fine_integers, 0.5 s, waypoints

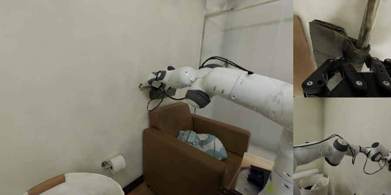R 875 -441 268, 76 -42 -49, 53 -3 85, 41. Camera 131 530 458, 64 -73 -24, -75 -66 1
87483,-44104,26821,16958,12817,5004,4052

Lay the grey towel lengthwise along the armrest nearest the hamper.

86381,-44258,26601,17525,12995,4609,4047
